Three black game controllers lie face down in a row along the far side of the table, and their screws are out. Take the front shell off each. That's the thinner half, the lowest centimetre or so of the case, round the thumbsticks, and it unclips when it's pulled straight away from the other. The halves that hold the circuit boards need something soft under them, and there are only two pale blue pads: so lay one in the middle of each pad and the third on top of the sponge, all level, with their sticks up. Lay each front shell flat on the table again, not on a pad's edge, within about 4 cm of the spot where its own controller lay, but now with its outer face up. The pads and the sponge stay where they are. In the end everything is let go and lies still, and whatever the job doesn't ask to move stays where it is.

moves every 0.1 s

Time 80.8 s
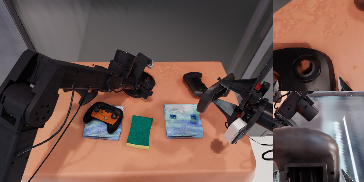C552 R554613337419500559500400501069 L510664383549570552573500432068

hold
hold
hold
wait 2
L500500500500500500515
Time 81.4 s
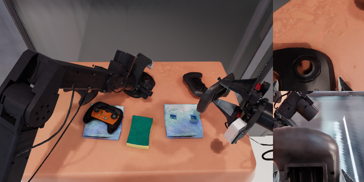C552 R554613337419500559500400501069 L510664383549570553573500432069

L500500500499500500515
L500500500500500500512
hold
hold
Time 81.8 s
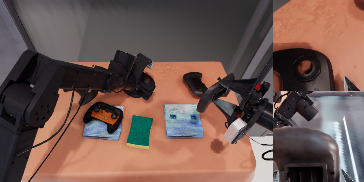C552 R554613337419500559500400501069 L510664383549570553573500432081

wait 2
L498496498
L496492497
L494480493499500499500
L492468491
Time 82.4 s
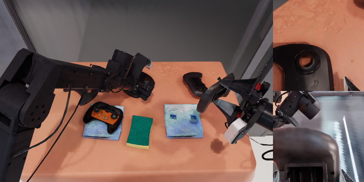C552 R554613337419500559500400501069 L508661381548570552573500432081

L497467488496501495500
L502472485492502493500
L508478482486502490500
L513479481483502487500
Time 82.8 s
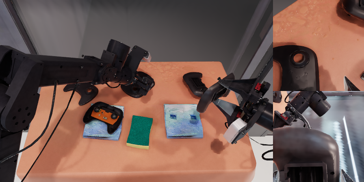C552 R554613337419500559500400501069 L510652376556570544571486431081

L516478482482502485500
L516477482482502485500
L516476482482503485500
L517476481482503485500
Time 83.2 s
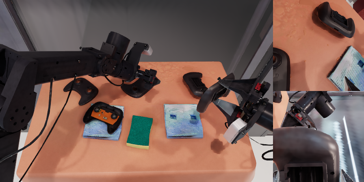C552 R554613337419500559500400501069 L516645371569566528565459436081

L517476481482503485500
L517476481482502486500
L517475481482503486500
L517476481482503485500
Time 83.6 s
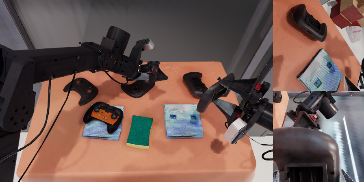C552 R554613337419500559500400501069 L522637365581557514554436446081

L517476480482503485500
L518476480482503485500
L518476480482503485500
L518476480482504485500
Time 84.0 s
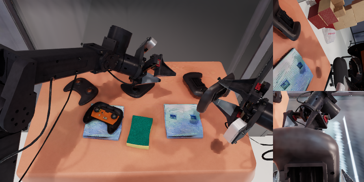C552 R554613337419500559500400501069 L527631360589545503542419459081

L517475481482504485500
L517475481482504484500
L516476480482503485500
L516475481482503485500
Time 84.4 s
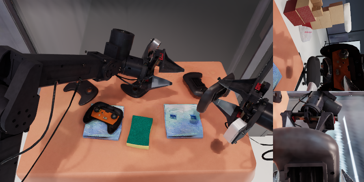C552 R554613337419500559500400501069 L534623354597524492522405479081

L516474481483504485500
L516473482483504485500
L521480479486503488500
L523485478489503491500
